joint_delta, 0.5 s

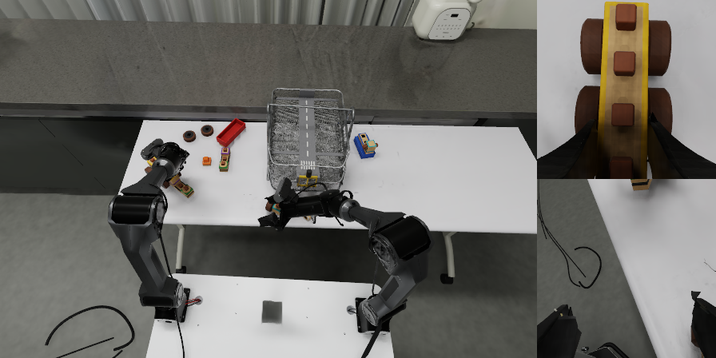R joints 31 101 -48 91 44 -109, 261 30 112, 9 85 -52, 93 -25 -25, 80. L joints 1 108 -70 33 45 -75, 405 379 88, 28 40 -87, 82 -57 0, 31. Camera -130 -2 938, 52 3 -85, 5 -100 -1

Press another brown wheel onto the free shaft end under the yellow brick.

R500500500500500500499 L499514517513478485486
